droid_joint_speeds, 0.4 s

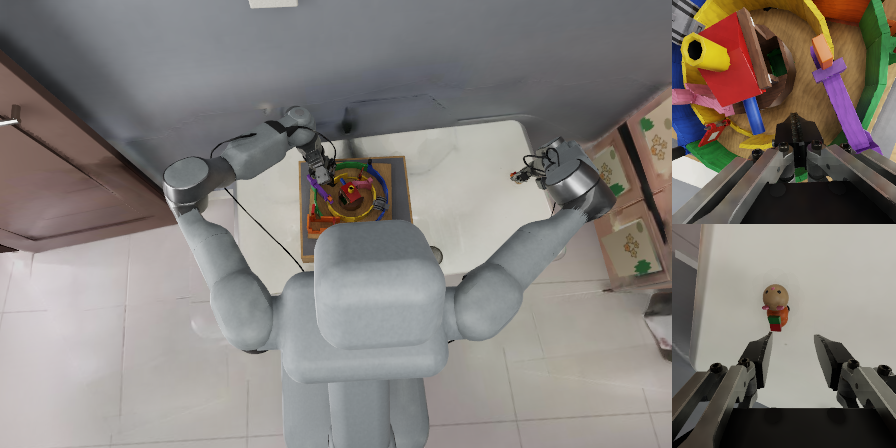R joints 33 39 -139 47 -88 5 34, 514 -646 68, 28 0 -96, -54 82 -16, 42. L joints -19 -62 72 -75 -3 -33 64, 475 39 146, -17 -29 -94, -28 93 -24, 0. Camera -43 50 1316, 31 -1 -95, -5 -100 0

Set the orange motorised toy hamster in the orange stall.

[-0.21, 0.05, 0.05, -0.25, 0.02, -0.10, 0.13, 0.57, 0.00, 0.00, 0.00, 0.00, 0.00, 0.00, 0.00, 1.00]
